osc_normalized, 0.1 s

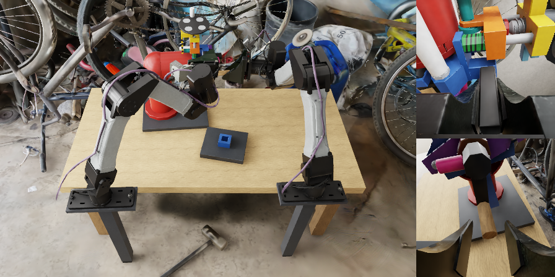R 455 -87 591, 17 99 0, 97 -17 -19, 45. L 412 -22 705, 98 13 12, -11 -10 99, 18. Camera -578 26 1402, 66 -3 -75, -4 -100 0

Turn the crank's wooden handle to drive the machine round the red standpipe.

[-0.003, -0.003, 0.001, 0.000, 0.000, 0.000, -0.04, 0.000, 0.004, 0.000, 0.000, 0.000, 0.000, 1.00]
